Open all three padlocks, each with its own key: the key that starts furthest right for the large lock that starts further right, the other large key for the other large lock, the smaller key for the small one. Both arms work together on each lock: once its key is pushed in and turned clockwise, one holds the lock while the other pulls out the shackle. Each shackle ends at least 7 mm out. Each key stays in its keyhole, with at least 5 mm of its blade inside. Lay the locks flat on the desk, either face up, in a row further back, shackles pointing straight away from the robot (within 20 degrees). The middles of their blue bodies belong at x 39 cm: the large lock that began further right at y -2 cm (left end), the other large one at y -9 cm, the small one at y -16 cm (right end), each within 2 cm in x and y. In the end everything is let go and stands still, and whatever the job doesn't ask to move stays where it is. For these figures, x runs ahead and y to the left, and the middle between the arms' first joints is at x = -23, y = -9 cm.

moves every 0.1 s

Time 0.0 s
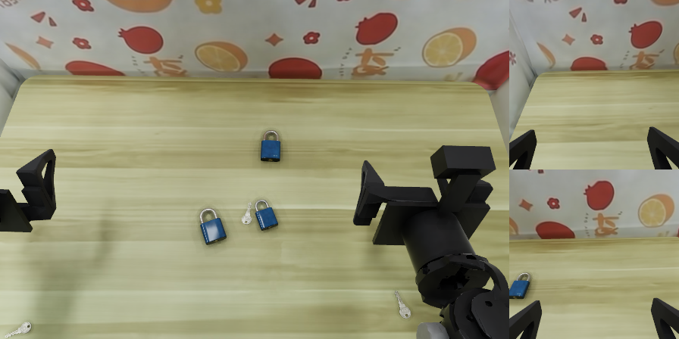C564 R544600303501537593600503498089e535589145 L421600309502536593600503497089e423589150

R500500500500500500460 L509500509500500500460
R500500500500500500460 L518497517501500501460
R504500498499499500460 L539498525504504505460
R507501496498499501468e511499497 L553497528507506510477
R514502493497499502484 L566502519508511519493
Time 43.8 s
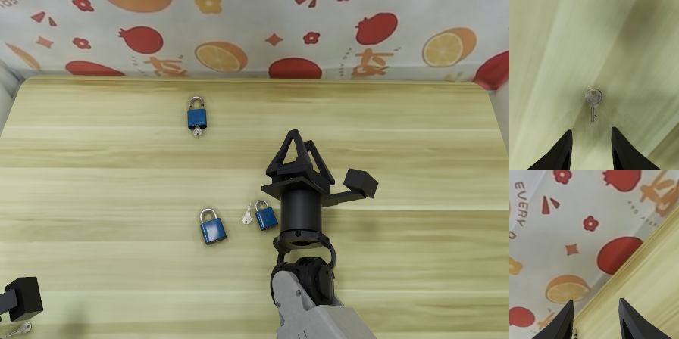C564 R515616324506499600560580498036e542596167 L411633256501600502542502409031e421588148

L501508499e485498498
L499506500
L498505499
L500505500
L500503500e491499499
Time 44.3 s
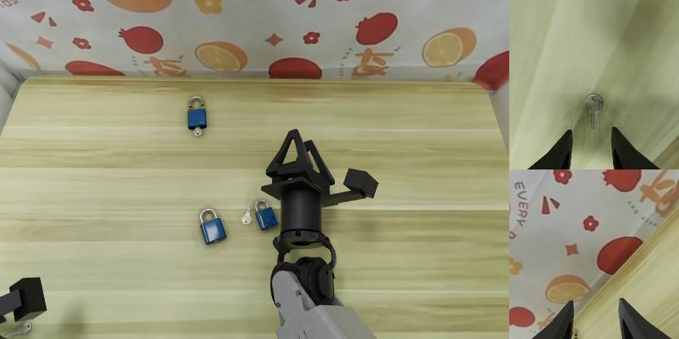C564 R515616324506499600560580498036e542596167 L410635256501600502542502409031e418588147

L501502499e491499499
hold
hold
hold
hold
L500505499500500500495
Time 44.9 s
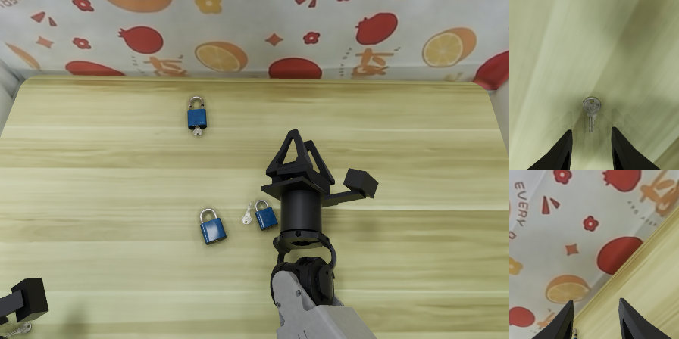C564 R515616324506499600560580498036e542596167 L411635256501600502542502409030e416587147

L500509498500500500495
L501509497499500500492
L502506497499500500495e489497497
L502503499e486497498
L499503499
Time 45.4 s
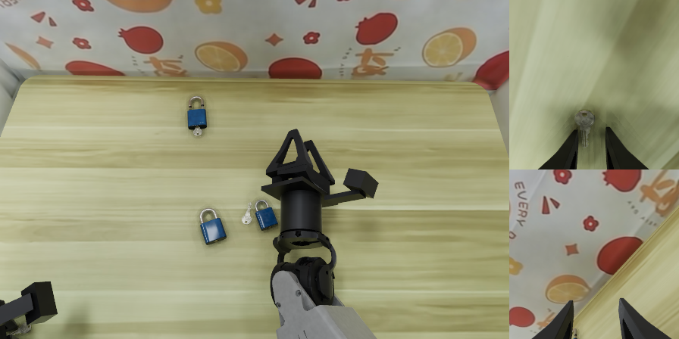C564 R515616324506499600560580498036e542596167 L412638255501600502542501409021e414587146

L496505499
L498507500
L498507500500500500495e491498499
L498506500500500500495e491498499
L496506500500500501492
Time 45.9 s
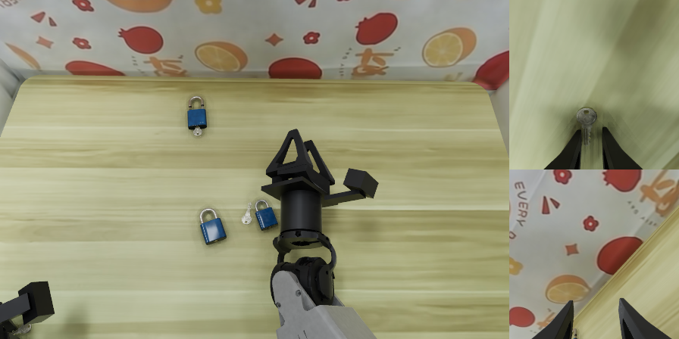C564 R515616324506499600560580498036e542596167 L411638255502600502542501409016e411586146

L497506499500500502493
L497506499500500502494
L497506499499500501495
L498506498499500500495
L499506497498500500495
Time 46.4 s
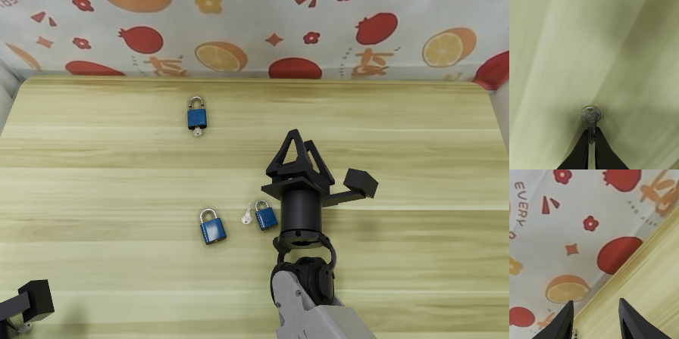C564 R515616324506499600560580498036e542596167 L411638256501600503542503409005e411586146

L499506496
L499506496
L499506496
L499506496499500500506
L499506496
L499506496
L499506496
L499506496
L499506496
L499506496
L499506496
R500500499500499500487 L502494499500501499500
R500500498500499500487 L506483502501503499500
R499501492498496501492 L524475518507511496500
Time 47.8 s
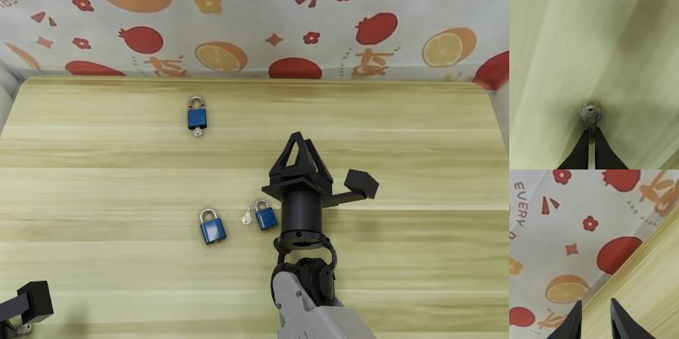C564 R515616323505499600559581498023e543596166 L413636256502600504539503408005e410586147

R497502486496492502500 L541473534512518493500e483504515
R496503481495490502500 L555480543515524492500e481507524
R497504478494489502500 L554482551517527494500
R496504478494489502500 L554487553516527495500
R496503479494489502500 L559489553514528494500
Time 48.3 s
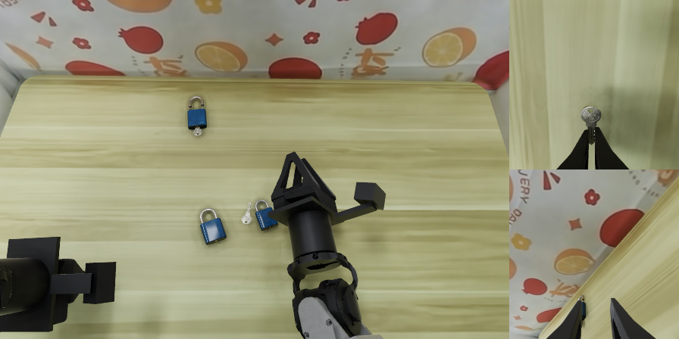C564 R513618314488508599555584500023e552593159 L442627276522595523498523403005e405590159

R495504480494489502500 L559493553512529496500
R495503480495489502500 L557492554512530497500
R495504481495489502500 L559494557511531498500e495513574
R495504482494489502500 L564494559509534498500e501510583
R494504485494488502500 L569495563508537498500e508507595
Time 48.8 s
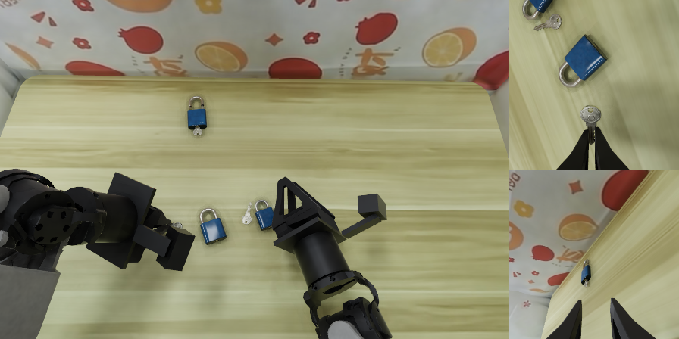C564 R509620305469517594550586501023e562589154 L467626295538590522460537416005e406596184

R493503487495488502500 L577494569507541498500e516503607
R492504492495490501500e509498502 L578494569505543497500e522497612
R490505497496492501500e503501505 L580494570504544497500e528491616
R487505508497495502500 L570493561503538497500e526489603
R485504517499496501500 L559493552502532498500e523487589
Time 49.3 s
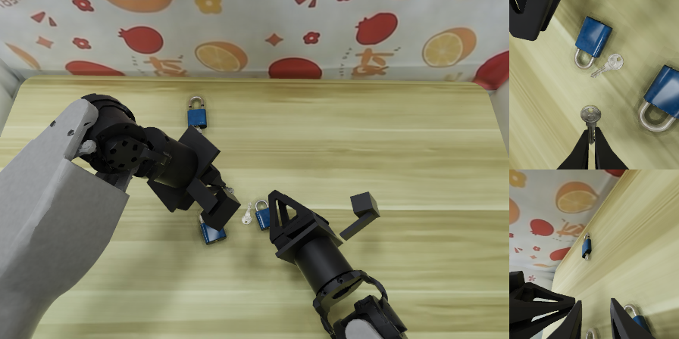C564 R505624303456523587548588501023e566589155 L487627310547588510435542437005e411596209

R488501519 L543493540502524499500e516488569
R493496517 L528493529501516500500e510490549
R495497510 L514494518501508500500e504493529
R495499507 L502496509
R496499505
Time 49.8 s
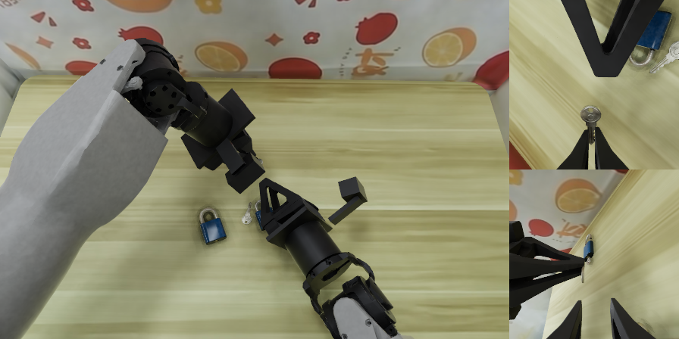C564 R502624308455522586547588502023e564591160 L497623320549587504426544449005e415593226

R498498504 L498503497
R499497504 L499501499
R499497503
R499497503
R499498502
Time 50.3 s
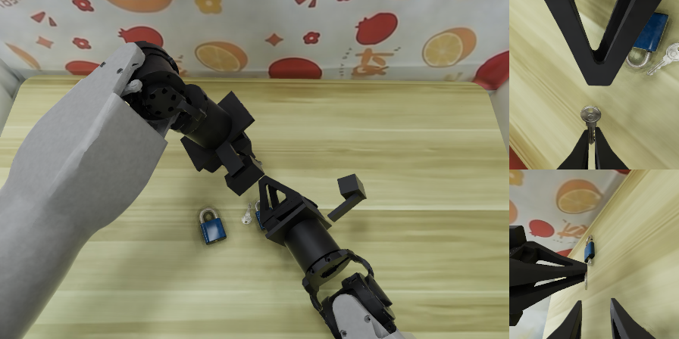C564 R502623308455522586548588502023e564591161 L497624319549587503426544449005e415593225

hold
hold
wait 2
R495497506
R490494513
R489494516
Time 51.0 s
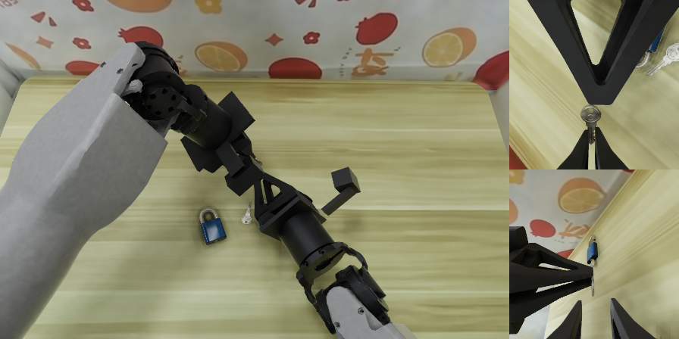C564 R499622311454522586547588503023e563592164 L497624319549587503426544449005e415593225

R492497515
R497502509
R499504505
R499502502499500500477
R500501501499500500477
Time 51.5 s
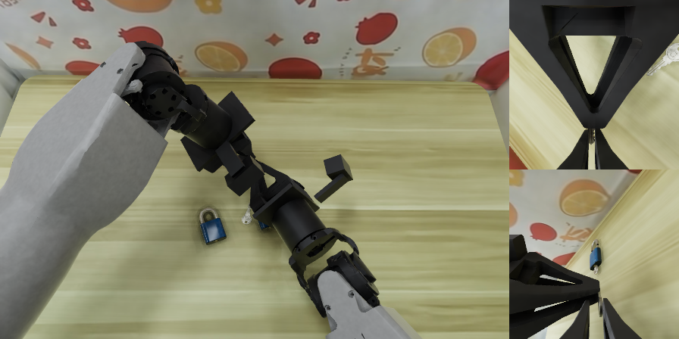C564 R498622315455522586548588502006e561594167 L497624319549587503426544449005e415593225

R500500500500500500489
hold
hold
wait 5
L500500500500500500514
L500500500500500500511
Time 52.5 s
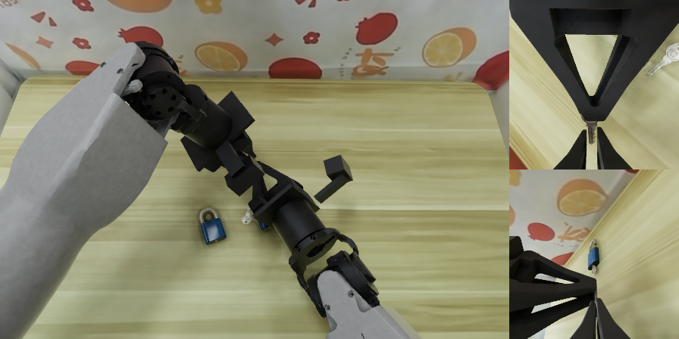C564 R498623315455523586548588502001e560594167 L497624319549587503426544449008e415593225

L500500500500500500507
hold
hold
hold
L495491498501500500540
L490481497501500500540
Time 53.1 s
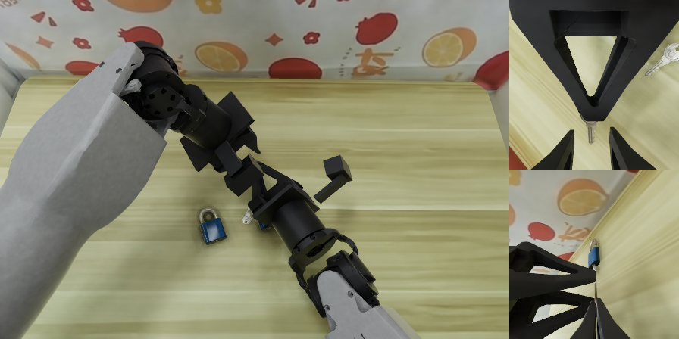C564 R498623315455522586548588502001e561593167 L496623318549587503425543450038e414593224

R516499499498503502499 L494479483507501502528
R532498498495506503499 L501483471514501503508
R552496495493509504499 L513502459509506512500
R562501489491510504499 L521520454500509521500e502501499
R554503488492509504499 L519522469496509523500e510497519
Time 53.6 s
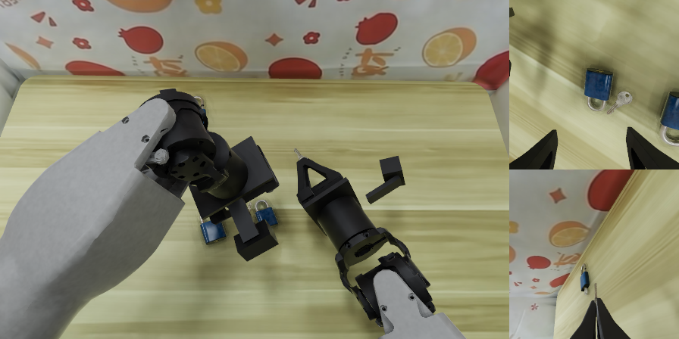C564 R519619315464526590541591489001e564591162 L499625300530595507412530462055e410594218

R543503489493507503499e500494479 L515509489498508520500
R526502492495504502499e496497486 L505508501498504515500
R514502492496503502499 L506513500498503509500e504494522
R505503495498501501499 L504512500499501504500e493494517
R500502496 L498512500
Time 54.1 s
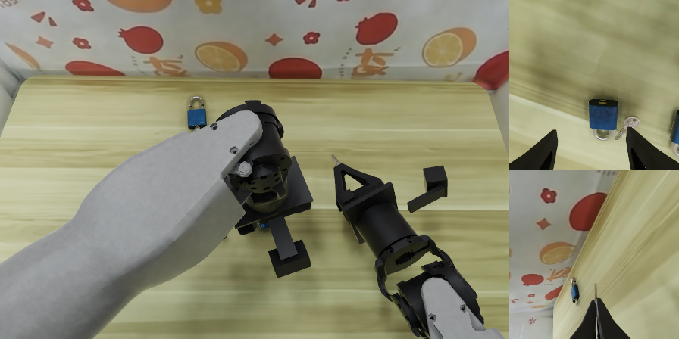C564 R529620312469531590538591482001e564590157 L504629297512599503405513470055e414592228

R500502497 L493507506
R500503497 L497505503e490495509
R500503497 L500502502e491495509
R500503497 L497501502
R500502497 L496498506
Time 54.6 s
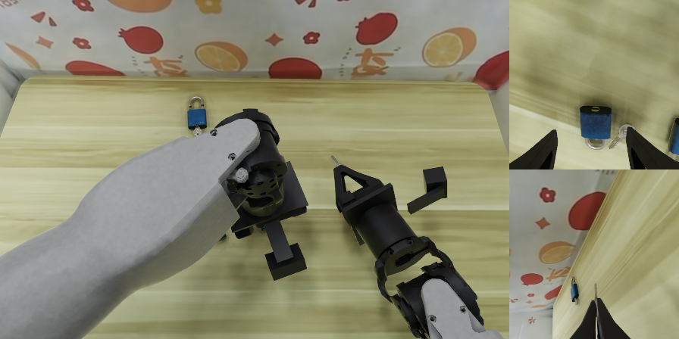C564 R529620312469531590538591481001e564590157 L503631297511599503406512469055e411591230

R500501498 L499499503
L499499502
L499499502
hold
hold
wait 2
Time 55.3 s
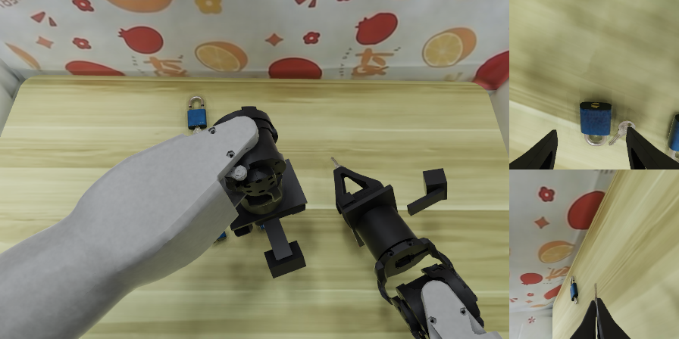C564 R529620311469531590537591481001e564589156 L503631297511599503406512469055e411591231

L500506503496499505487
L499511506493498511487
L501511505495499508493e508492523
L509505501e497492519
L502506499
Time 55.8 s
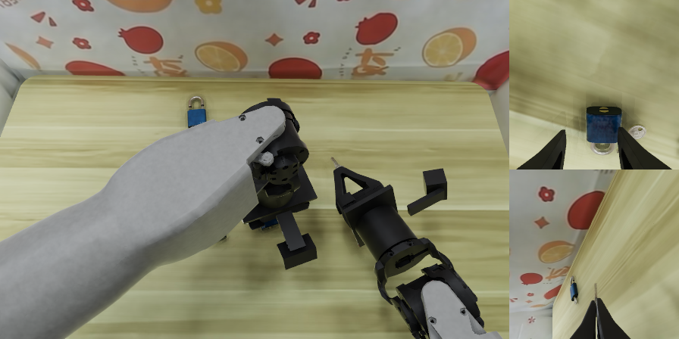C564 R529620311469531590537591481001e564589156 L504634300504600499406503467041e414589237

L493505504
L497507499e491494510
L500505498e490492513
L498506497499500501492
L496501506501499501492
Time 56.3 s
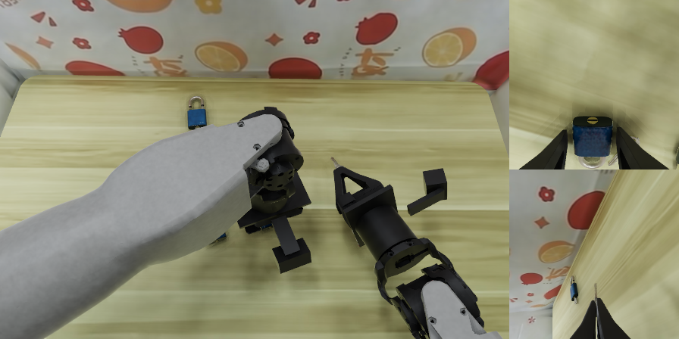C564 R529620311469531590537591481001e564589156 L502637299502600498406501466036e411587240

L499501503500500500462e496495508
L501501499500500500468e496496506
L499501499500500500472
L500500499500500500472
L500501499499500500472
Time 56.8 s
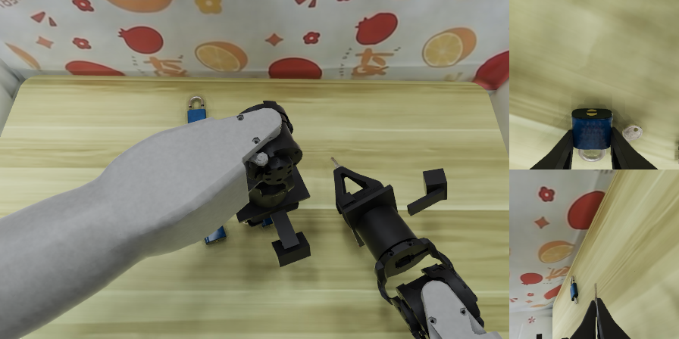C564 R529620311469531590537591481001e564589156 L502637300502600499406502466029e410585243

hold
hold
hold
hold
L501488501
R500499499 L501476503
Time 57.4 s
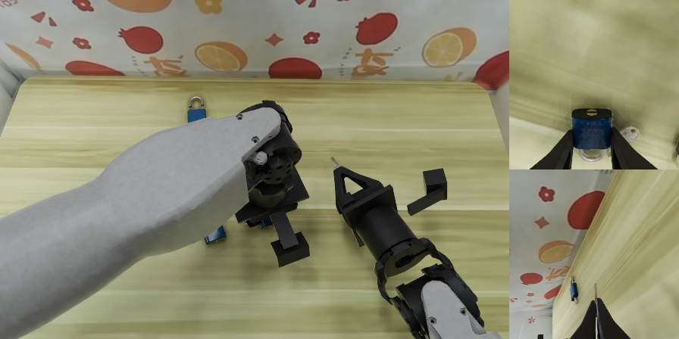C564 R529620311469531590537591481001e564589156 L502636300501600497406500466029e410585244

R496493494498500499499 L504467520496499492490
R492487490497499498499 L509463537493497484490e495482530
R485480488496497497499 L511470560490495478490e501478537
R483479488495497495499 L510479573488494476490
R480483497496497496499 L506491568488494478490
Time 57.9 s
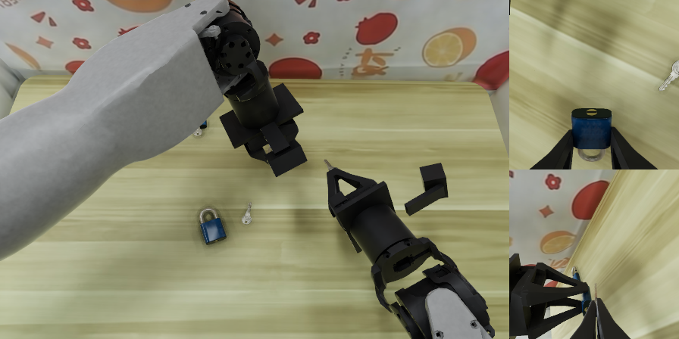C564 R524613307469539587542587476001e564589155 L506622323534592481413523457029e412578255

R478489506497497497499 L509499553489495482490
R483501516498499498499 L513502524493498489490
R488500526 L512500509497500495490
R493502522 L506498501e498495506
R495501515 L504499500e494494506
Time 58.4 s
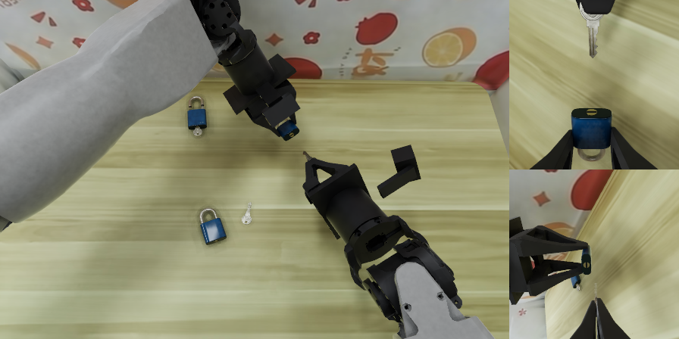C564 R518615312468543584545585473001e561592161 L511623331547584473417531453029e418575260

R497500510
R497499508 L496498505
R499498506 L498498504
R499497504 L500499502
R499497503
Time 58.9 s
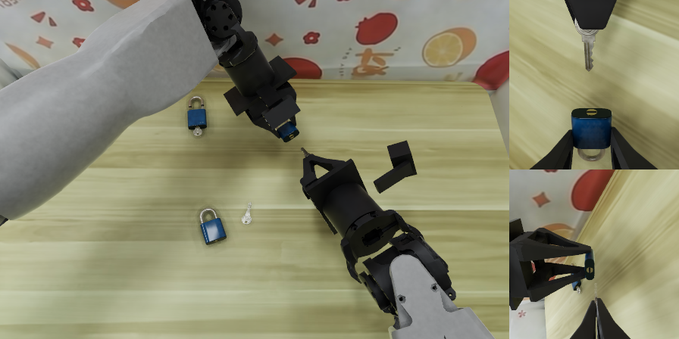C564 R517615314468543584545585473001e561592163 L511623331546584473417531453029e417574261

R499498504
R499498503
R499499502
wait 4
R499500502
R497500503
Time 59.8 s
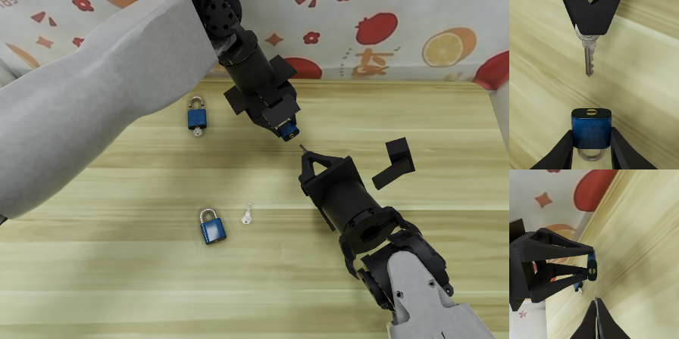C564 R517615315468543585545585474001e560593164 L511623331547584473417531453029e418574261

R495500505
R495500505
R496501506
R498502505
R499503505
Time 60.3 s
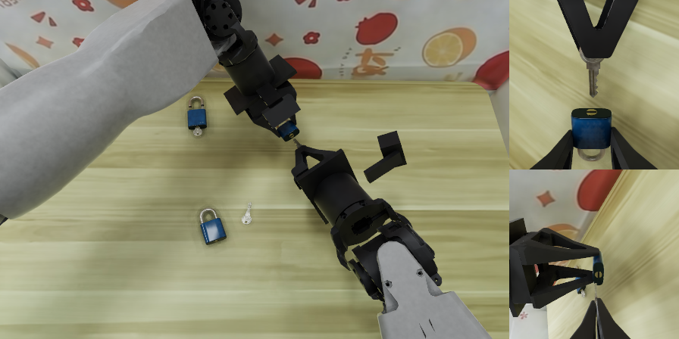C564 R515615318468542585544586474001e559594166 L511623331547584473417531453029e418574261

R499502504
R499501502
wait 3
R500502500
R499503501
R498504503
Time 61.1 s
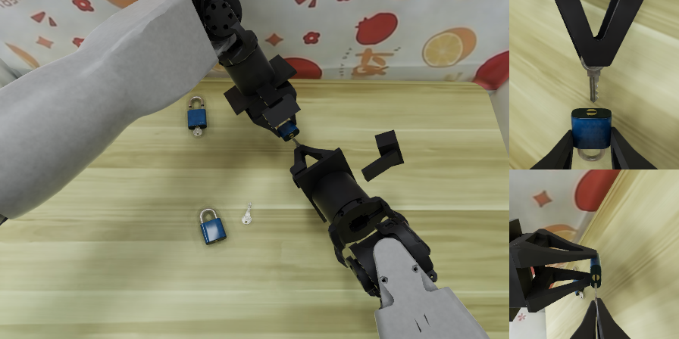C564 R514617319468543585545585474001e558594167 L511623331547584473417531453029e418574261

R497503506
R497502508
R498502508
R498503507
R497503507
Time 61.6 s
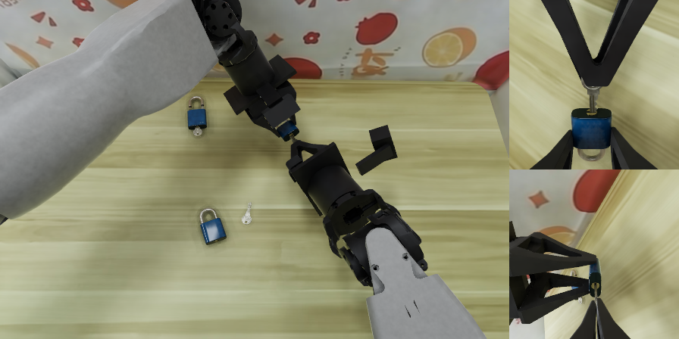C564 R513618322468543585545585474001e557595170 L511623332546584473417531453029e417574261

R497503507
R496503507
R497502507
R496502507
R496503507
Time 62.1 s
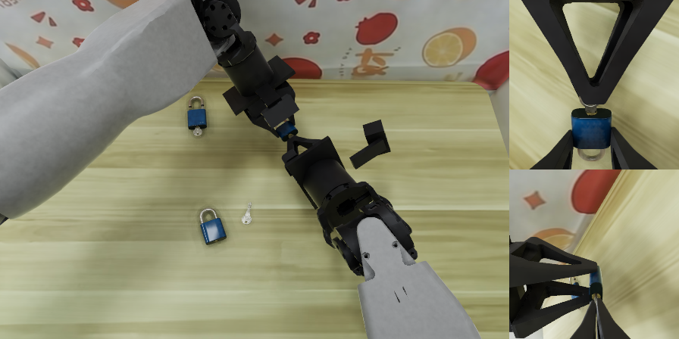C564 R512620325468543585545585473001e556596173 L510624332546585473417530453029e417574261

R496503507
R496502507
R498502508 L501499498
R500502507 L503498498
R500500500 L505498497
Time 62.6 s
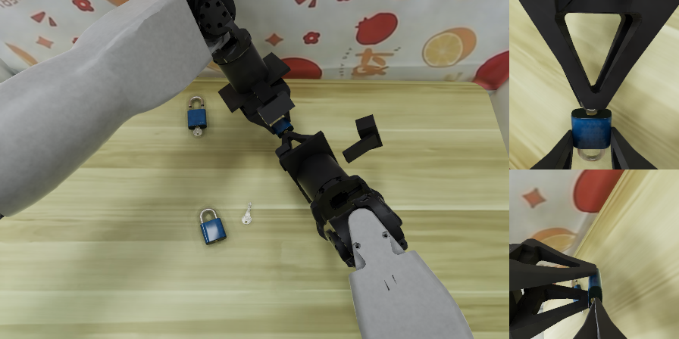C564 R510620327467542585544586474000e555596176 L509624333546585475418530452029e417574261

R500500500 L504498497
L504498497
L504498498
L503499498
L503499498
R502500497496504509499 L503499498501499497490
R503498494492509518499 L503499498502498495490
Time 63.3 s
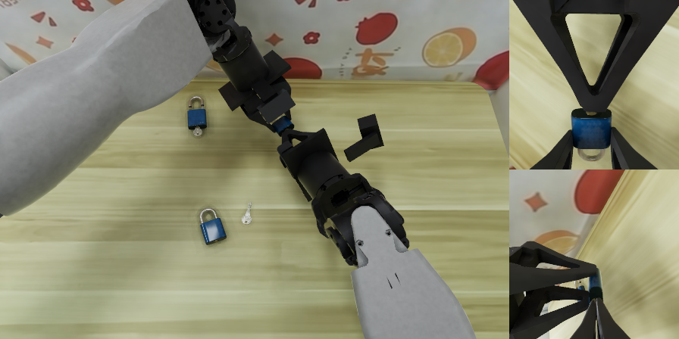C564 R511619328467542585537588471001e552597176 L509622334548584476419533452029e416574261

R500498495488514528499 L502499499503497492490
R496502494486517533499 L498504497503496492490
R494504496485517535499 L494506498503495492490
R494503497485517536499e446499493 L494505498503495492490
R494501497488514530499 L495504499503496493490
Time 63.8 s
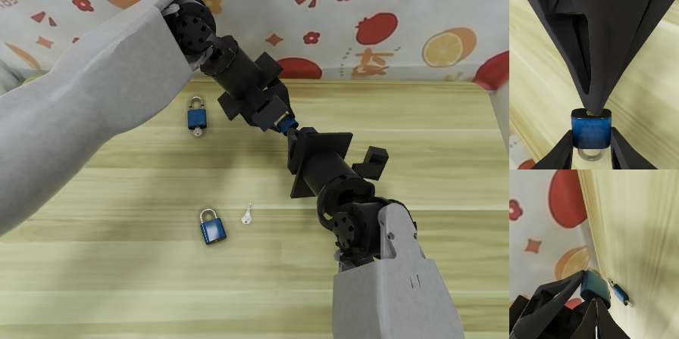C564 R512618327468542585476583450001e531597172 L511621333562577484428547449029e412578255

R495502498490511523499 L496504500502497495490
R496503497495506512499e493499498 L496504500501499498490
R497501498498502505499e505500498 L497503500
R498501497 L498502500
R500501498 L499502500
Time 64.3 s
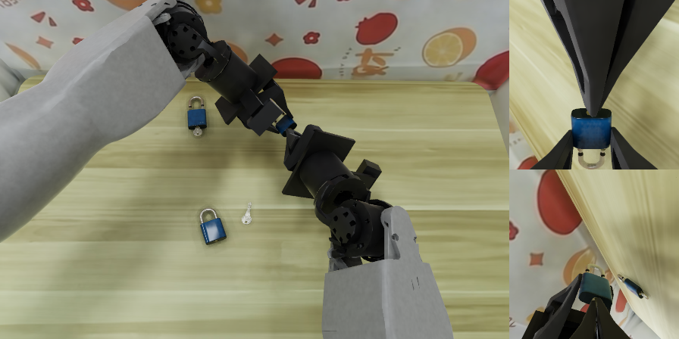C564 R511618327469542585459575448001e526597172 L510622333565575486431550448029e410579253

R499502498 L498503500
R499501498 L498503500
R499501498 L498503500
L498502501
L498502501
L498501501
L498501501
L498501501
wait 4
R499500500500500500518
R500500500501500500518
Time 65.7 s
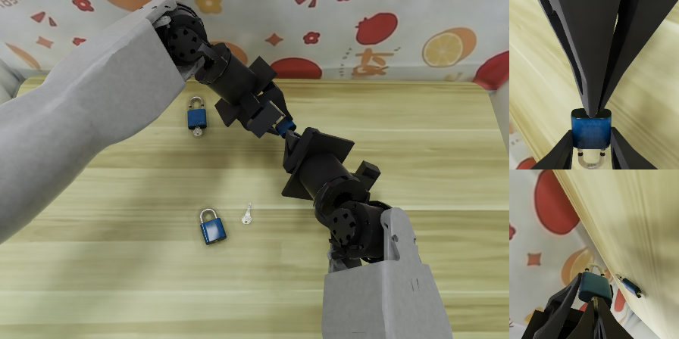C564 R511619327468542585460575447010e526597172 L510622333565575486431550448029e410579253

R500500500500500500514
R504502500
R503501501
R502500501
hold
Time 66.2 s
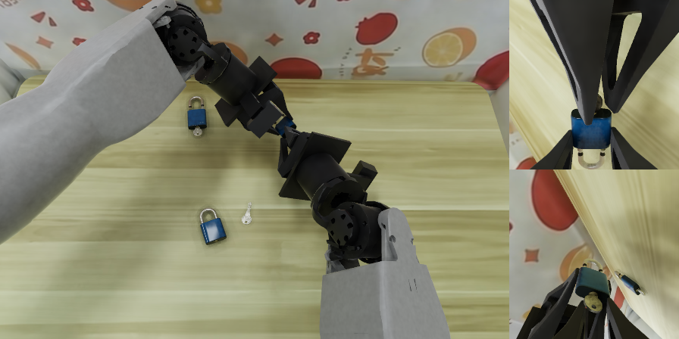C564 R510619327467542584460575447017e526597171 L510622333565575486431550448029e410579253

R503497491501501497520 L499499502499497501490
R505494482501501495520 L499499503498495501490
R501499486502502486512e521498485 L499496505493486504490
R495506495503503477500e524500495 L498494509489478507490
R490507504507502472500 L501491510487474508490
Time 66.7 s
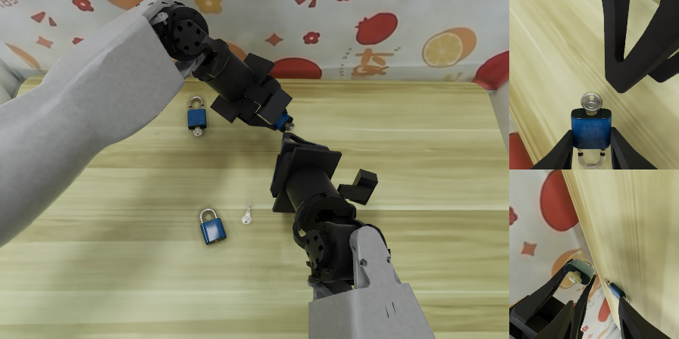C564 R509619322481546587477584451036e531596166 L508622336561579492442538428029e411580252

R492504511511502472500 L503491509487473508490
R489502512515501473500 L503489510487472508490
R487501509517500474500 L502489510487471508490e522504499
R490501508519500476500 L502489510486471509490e524503501
R491499509521500477500 L505488509486471508490
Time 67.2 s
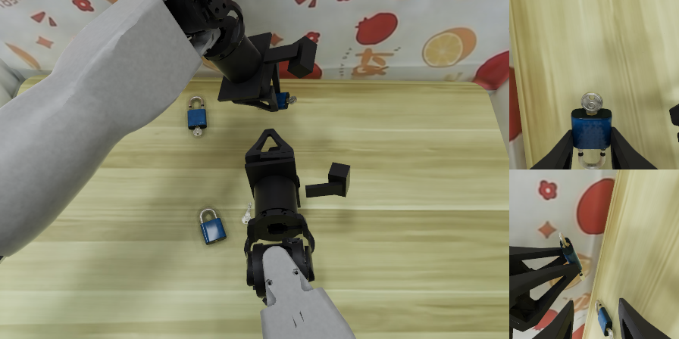C564 R504620325501524597519595477036e534597169 L507618341547588502485511402029e419581252

R493496518520500482500 L507491506487475507490
R493495527519499486500 L504492507489479506490
R495494536513499492500 L502492508494487504490
R498494541507500496500 L501494506498493502490
R500494535 L500497502e508502498
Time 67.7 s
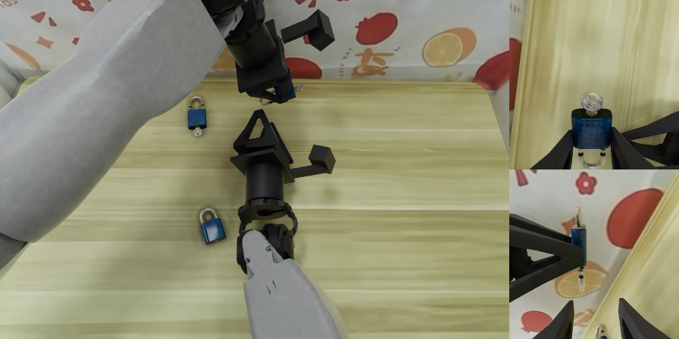C564 R501620337502502600538593497036e535598181 L508615343539592503510498401029e425580255

R499492528 Le509503497
R498494515501500500464 L503499500
R499497507500500500464 L504501498
R500499503500500500477 L502501498
R500500502500500500494
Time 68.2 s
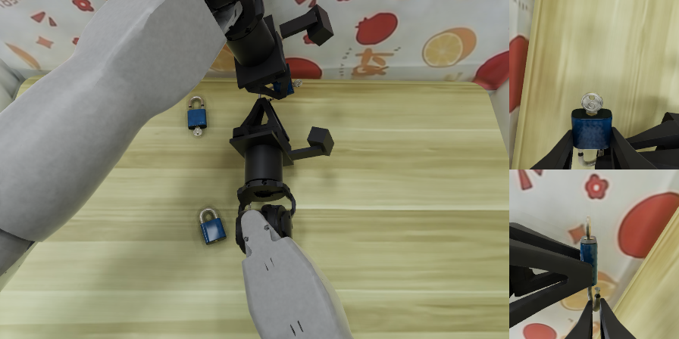C564 R501618342502500600538593499006e534599186 L508615345539592503512499401029e427580254

R500499502500500500494
R500499502500500500494
R500499502
R500499502
R500499502
R501499502
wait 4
R498501500
R495502499
